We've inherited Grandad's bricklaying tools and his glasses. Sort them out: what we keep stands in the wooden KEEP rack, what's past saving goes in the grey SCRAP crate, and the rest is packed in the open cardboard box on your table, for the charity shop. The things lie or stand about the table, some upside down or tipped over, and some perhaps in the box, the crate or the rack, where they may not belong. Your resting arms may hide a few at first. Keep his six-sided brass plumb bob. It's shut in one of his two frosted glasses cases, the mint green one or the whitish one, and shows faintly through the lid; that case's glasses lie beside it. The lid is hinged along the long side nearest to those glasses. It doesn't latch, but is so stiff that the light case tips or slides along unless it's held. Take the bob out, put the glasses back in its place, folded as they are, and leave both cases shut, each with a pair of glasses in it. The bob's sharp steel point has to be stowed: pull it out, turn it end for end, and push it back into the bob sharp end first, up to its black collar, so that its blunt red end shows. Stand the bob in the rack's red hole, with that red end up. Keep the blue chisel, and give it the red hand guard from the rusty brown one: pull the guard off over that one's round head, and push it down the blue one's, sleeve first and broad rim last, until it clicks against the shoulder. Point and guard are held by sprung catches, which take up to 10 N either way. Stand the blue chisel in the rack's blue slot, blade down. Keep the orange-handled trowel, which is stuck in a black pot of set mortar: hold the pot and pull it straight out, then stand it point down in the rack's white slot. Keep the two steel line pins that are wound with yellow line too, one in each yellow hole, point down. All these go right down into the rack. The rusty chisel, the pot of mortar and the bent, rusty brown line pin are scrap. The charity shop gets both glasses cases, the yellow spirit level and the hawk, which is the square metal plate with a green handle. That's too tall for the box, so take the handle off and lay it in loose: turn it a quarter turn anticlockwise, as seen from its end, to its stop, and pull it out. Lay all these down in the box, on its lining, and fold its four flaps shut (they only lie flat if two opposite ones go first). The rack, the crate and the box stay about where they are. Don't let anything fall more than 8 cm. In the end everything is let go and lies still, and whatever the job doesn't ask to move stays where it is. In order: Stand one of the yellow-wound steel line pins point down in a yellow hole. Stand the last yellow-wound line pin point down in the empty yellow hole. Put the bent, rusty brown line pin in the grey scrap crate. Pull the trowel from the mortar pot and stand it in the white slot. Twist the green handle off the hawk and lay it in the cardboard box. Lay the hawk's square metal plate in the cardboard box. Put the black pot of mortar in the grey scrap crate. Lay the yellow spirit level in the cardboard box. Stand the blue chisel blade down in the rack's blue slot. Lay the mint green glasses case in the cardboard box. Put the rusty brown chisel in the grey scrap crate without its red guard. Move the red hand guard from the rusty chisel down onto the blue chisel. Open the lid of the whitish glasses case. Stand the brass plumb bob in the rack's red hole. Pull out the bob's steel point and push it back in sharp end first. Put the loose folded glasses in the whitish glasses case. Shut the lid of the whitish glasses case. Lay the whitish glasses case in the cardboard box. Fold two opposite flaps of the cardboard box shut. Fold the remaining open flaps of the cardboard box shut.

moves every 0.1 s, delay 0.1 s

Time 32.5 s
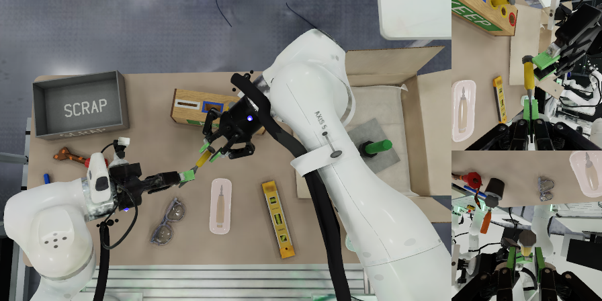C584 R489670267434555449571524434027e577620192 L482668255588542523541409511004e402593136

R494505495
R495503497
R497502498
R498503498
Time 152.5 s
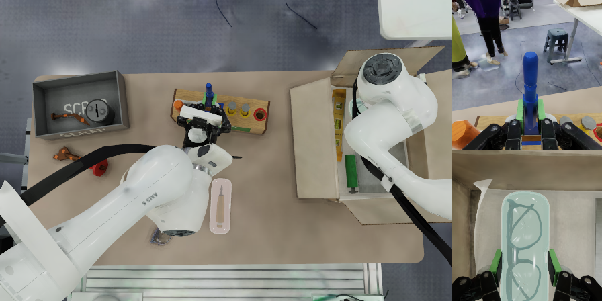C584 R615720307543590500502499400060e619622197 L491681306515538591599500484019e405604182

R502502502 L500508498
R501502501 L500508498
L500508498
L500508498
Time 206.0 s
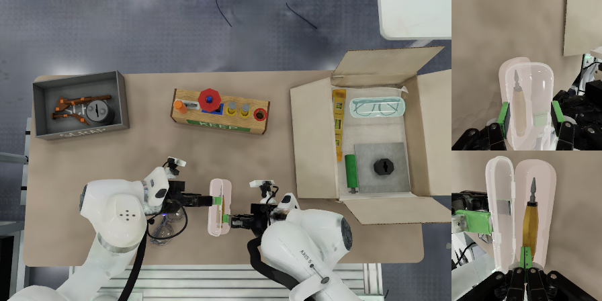C584 R496717226426567503567575496000e589596152 L493714239582557496557418497058e408596163

R501503503500501500518 L498500501500500500511
R506501502501500499515 L499501500500500500511
R505501501501500499506 L500500500500500500505
R505501501
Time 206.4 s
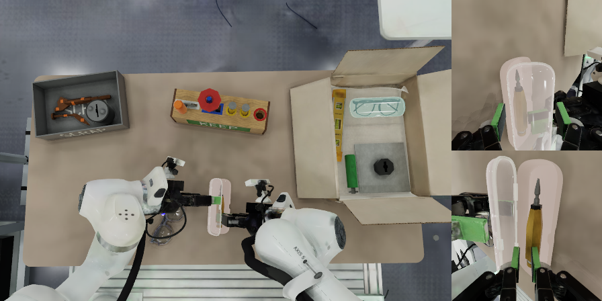C584 R495717226425566504566575496018e588596154 L492714239582557496557418497069e408596163

R505501501
R504501500
R502500500
hold
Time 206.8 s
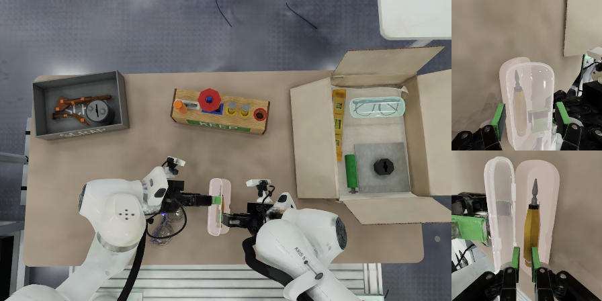C584 R496718226426567504567574496018e588596154 L492714239582557496557418497068e408596162

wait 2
L489490500
L478480501
L476477500
L481478499
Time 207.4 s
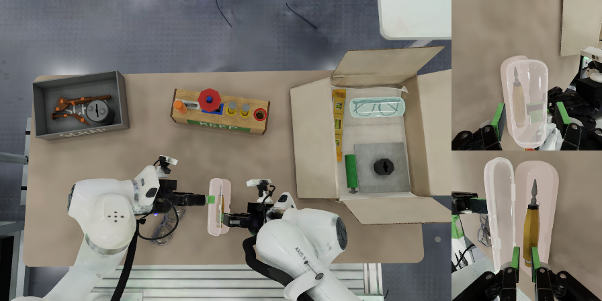C584 R496718227426567504567574496018e588596154 L487709240582557497557418497068e409595156

L486480500
L486480500
L489484498
L494493499
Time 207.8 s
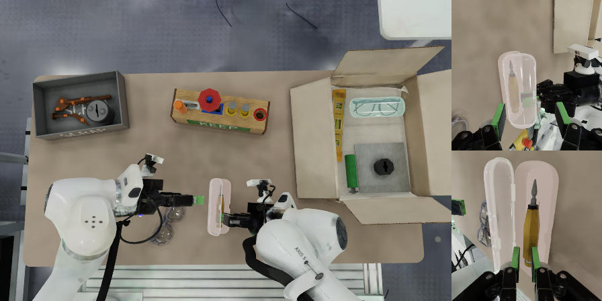C584 R496718227426567504567574496018e588596154 L481700240582557496557418497068e411594147

R498500500499500498500 L497498500
R495499500499500496500 L500501499
R491497501500500495515
R490497501500500495515
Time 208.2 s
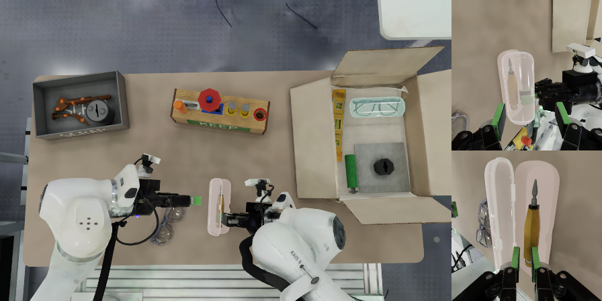C584 R495717227428570504569572496019e588596153 L480699239582557496557418497068e411594146

R492499501499500495525
R492499501499500496515
R494500501500500497512
R494501501500500497517
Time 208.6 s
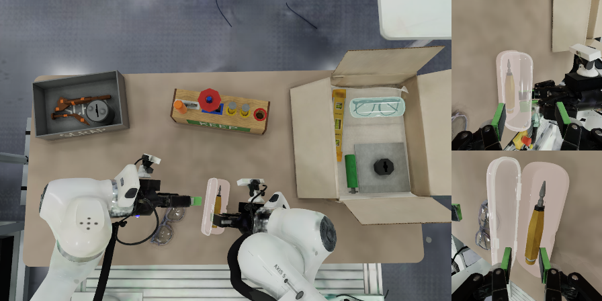C584 R492716227433574504574567496045e587596153 L480699239582557496557418497068e411594146

R494502501499500496512
R494503501499500496519
R497504500500500496510
R498504500500500498512
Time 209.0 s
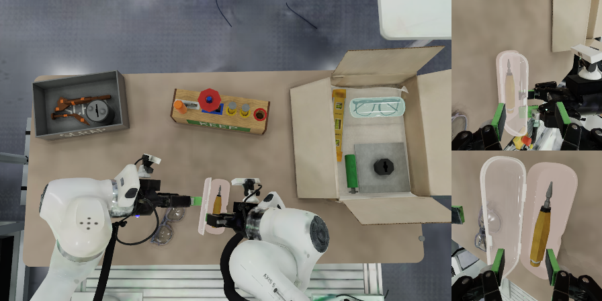C584 R490715227436577503577564496065e587596154 L480699239582557496557418497068e411594146

R500504500
R500504500
R501504500
R501504500
